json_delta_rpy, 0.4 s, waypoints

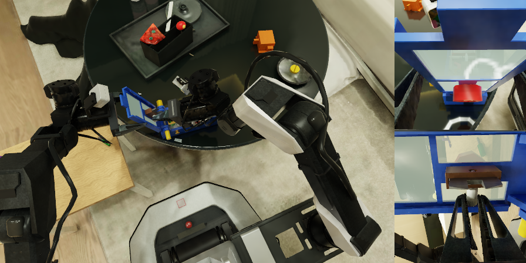R 440 -33 120, 28 90 -34, -5 -34 -94, 9. L 469 2 156, -12 -98 -18, -99 12 -1, 84. Camera 157 -33 742, 31 -13 -94, -39 -92 0

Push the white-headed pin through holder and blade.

{"right": {"position": {"x": 7.1, "y": -1.9, "z": 0.0}, "rotation": {"roll": 0.1, "pitch": -0.6, "yaw": -0.4}, "grip": 0.00}, "left": {"position": {"x": 0.1, "y": 0.1, "z": -0.1}, "rotation": {"roll": 0.0, "pitch": 0.1, "yaw": 0.1}, "grip": 0.71}}
